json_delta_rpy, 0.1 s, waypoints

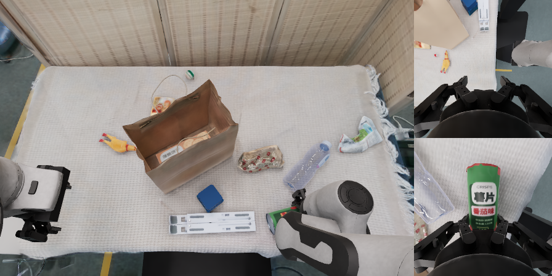R 312 -299 36, -1 1 -100, -96 -29 1, 62. L 280 320 291, -4 -1 -100, -100 -2 4, 85. Camera 216 -14 871, 39 2 -92, 4 -100 -1

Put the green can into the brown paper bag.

{"right": {"position": {"x": 4.5, "y": 9.5, "z": 75.1}, "rotation": {"roll": -0.2, "pitch": -0.5, "yaw": -0.4}, "grip": 0.26}, "left": {"position": {"x": -0.5, "y": 0.3, "z": -0.5}}}
